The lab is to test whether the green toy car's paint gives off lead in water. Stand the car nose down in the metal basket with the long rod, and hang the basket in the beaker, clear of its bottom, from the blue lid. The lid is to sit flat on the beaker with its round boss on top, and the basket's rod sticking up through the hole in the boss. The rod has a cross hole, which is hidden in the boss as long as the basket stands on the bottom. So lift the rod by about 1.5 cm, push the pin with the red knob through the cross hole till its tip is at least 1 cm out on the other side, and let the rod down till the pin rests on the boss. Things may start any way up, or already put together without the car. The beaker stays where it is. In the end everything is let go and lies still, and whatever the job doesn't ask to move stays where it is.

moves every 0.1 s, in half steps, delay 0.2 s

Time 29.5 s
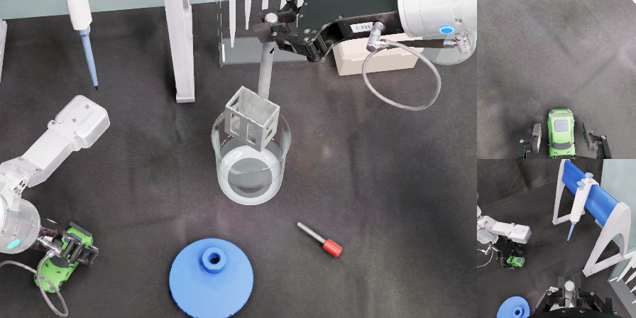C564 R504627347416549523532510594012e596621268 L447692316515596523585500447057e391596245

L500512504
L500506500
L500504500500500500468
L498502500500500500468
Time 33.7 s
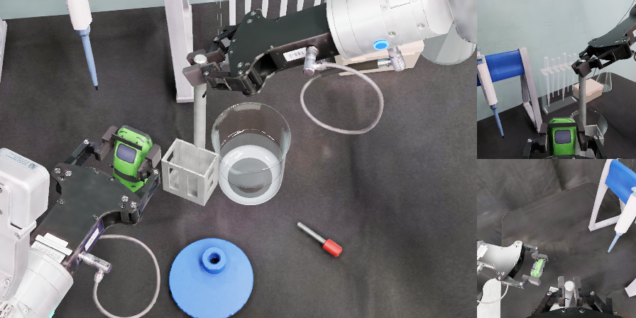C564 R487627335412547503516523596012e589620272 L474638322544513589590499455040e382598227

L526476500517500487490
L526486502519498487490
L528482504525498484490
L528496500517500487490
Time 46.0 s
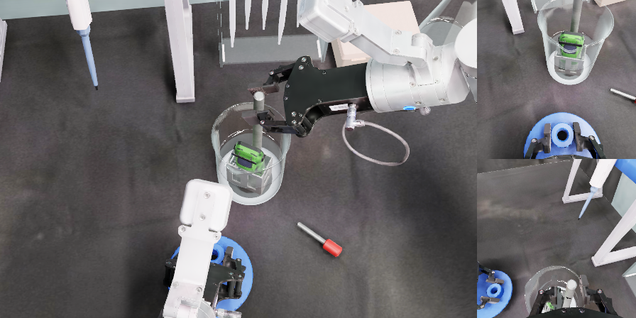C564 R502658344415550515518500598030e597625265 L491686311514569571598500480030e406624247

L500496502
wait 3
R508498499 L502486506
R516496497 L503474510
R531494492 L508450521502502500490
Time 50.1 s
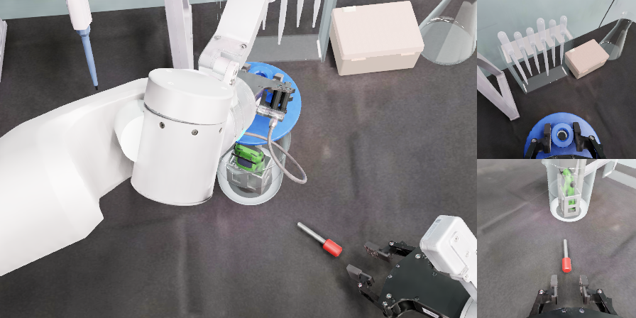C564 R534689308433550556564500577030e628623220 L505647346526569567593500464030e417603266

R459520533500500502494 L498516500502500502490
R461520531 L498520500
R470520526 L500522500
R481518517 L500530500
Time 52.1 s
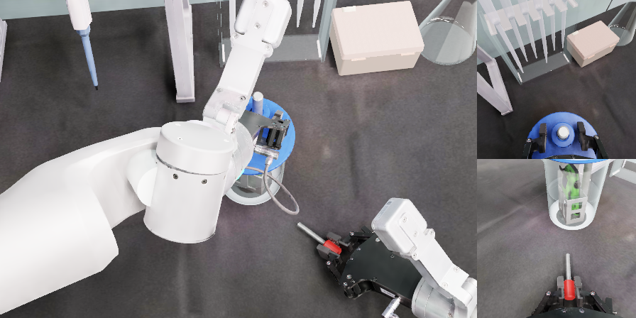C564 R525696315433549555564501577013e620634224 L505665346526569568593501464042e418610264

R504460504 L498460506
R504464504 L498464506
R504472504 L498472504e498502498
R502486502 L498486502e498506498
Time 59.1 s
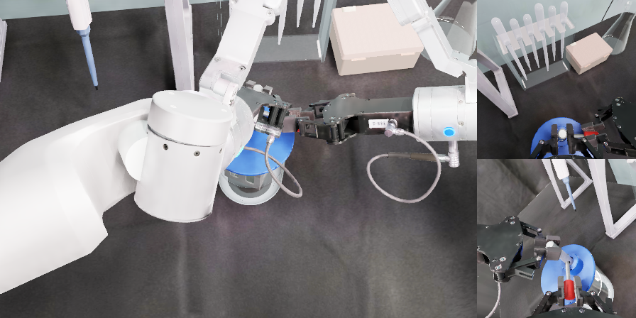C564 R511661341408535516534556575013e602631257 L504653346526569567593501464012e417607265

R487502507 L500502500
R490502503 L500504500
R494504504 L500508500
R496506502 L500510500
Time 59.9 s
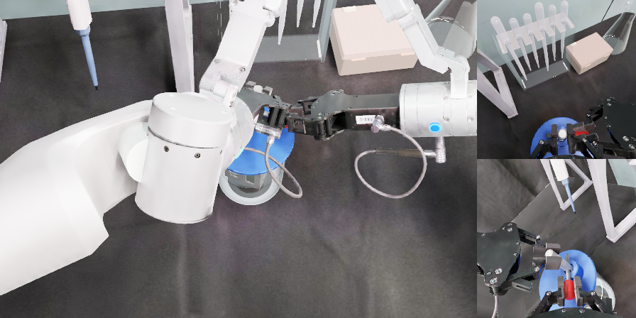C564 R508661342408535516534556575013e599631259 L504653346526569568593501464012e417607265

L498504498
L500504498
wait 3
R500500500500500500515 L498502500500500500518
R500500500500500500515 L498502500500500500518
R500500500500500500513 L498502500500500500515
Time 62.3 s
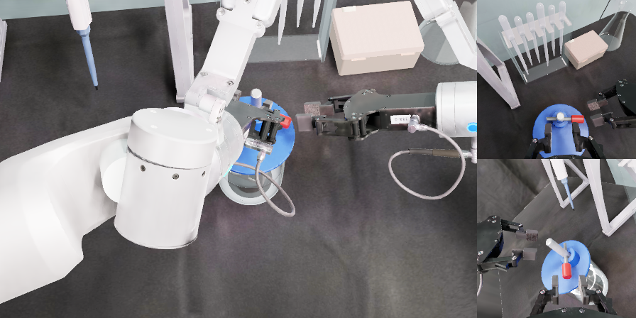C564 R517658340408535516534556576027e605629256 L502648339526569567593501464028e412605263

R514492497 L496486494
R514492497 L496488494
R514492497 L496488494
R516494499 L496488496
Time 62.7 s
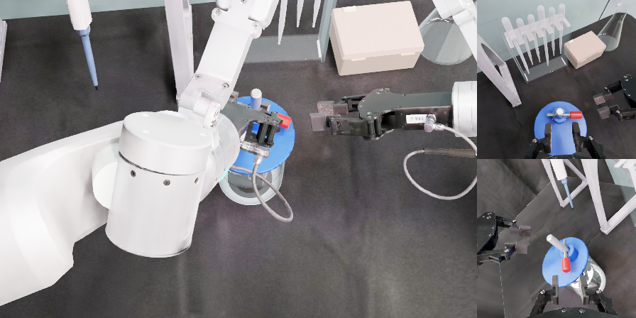C564 R520657340408535516534556576027e607628255 L501646337526569567593501463028e411605262

R512494499 L496490498
R508496501 L498492500
R504496500 L498494502
L500496502
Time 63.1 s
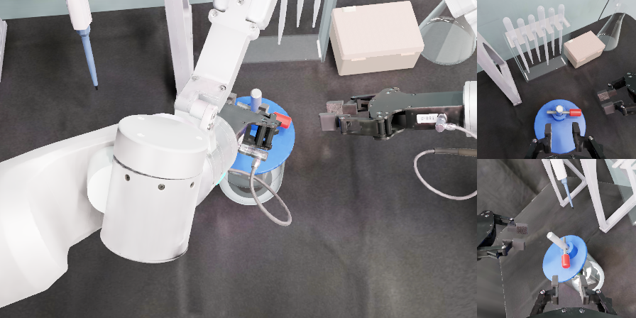C564 R523656339408535516534556576027e609627254 L501644336526569567593501463028e410604262

L500496502
L500496502
hold
hold
hold
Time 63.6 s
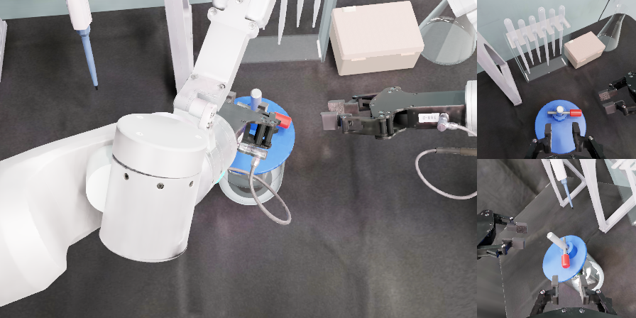C564 R523656340408535516534556576027e609627254 L501644336526569568593501464028e410604262

hold
hold
hold
hold
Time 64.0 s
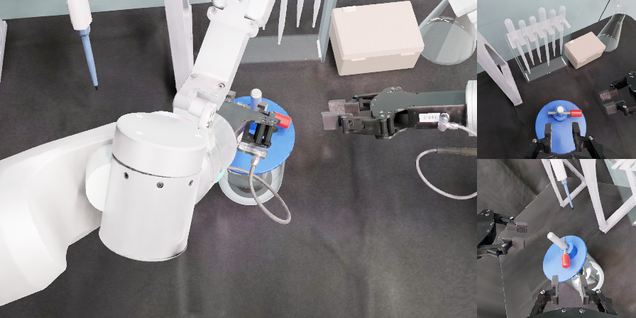C564 R523656339408535516534556575027e609627254 L501644336526569568593501464028e410604262

hold
hold
hold
hold
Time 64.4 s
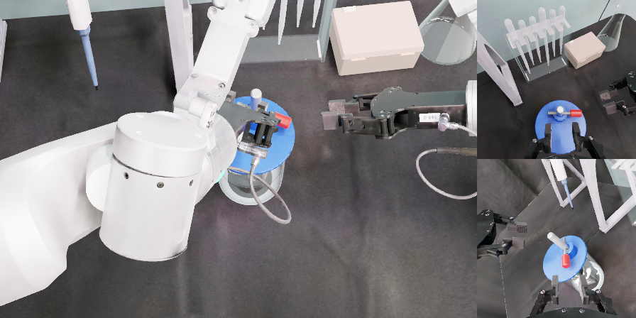C564 R523656339408535516534556575027e609627254 L501644336526569568593501464028e410604262

hold
hold
hold
hold
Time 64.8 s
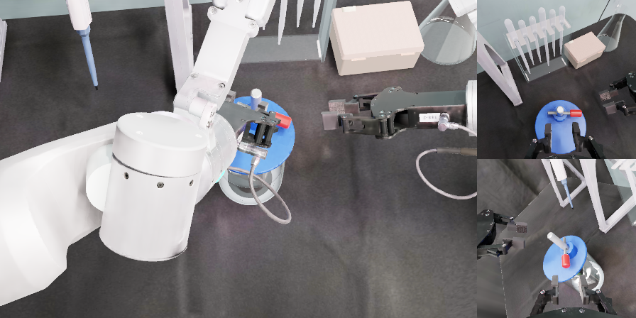C564 R523656339408535516534556575027e609627254 L501644336526569568593501464028e410604262

done
